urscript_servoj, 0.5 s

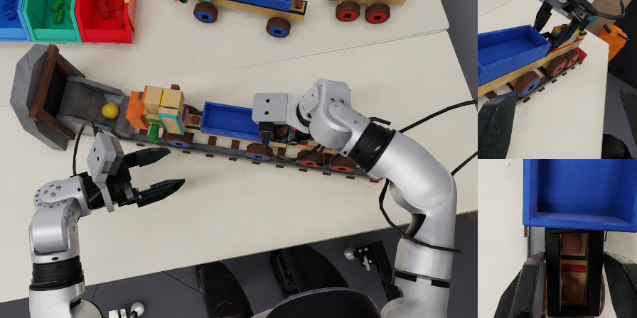R joints -98 -41 78 23 35 56 63, 346 -63 103, 7 25 -97, 97 -26 1, 36. L joints -46 74 -18 13 -69 43 -74, 291 143 194, 20 -95 -23, -85 -29 44, 64. Camera 138 62 822, 23 -4 -97, -17 -98 0
servoj([-1.7110, -0.7155, 1.3609, 0.4040, 0.6173, 0.9821, 1.1050]) # right
rq_move(143) # right
servoj([-0.8039, 1.2865, -0.3122, 0.2219, -1.1993, 0.7580, -1.2916]) # left
rq_move(57) # left

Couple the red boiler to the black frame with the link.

servoj([-1.6864, -0.7080, 1.3564, 0.4040, 0.6186, 0.9750, 1.0809]) # right
rq_move(255) # right
rq_move(56) # left
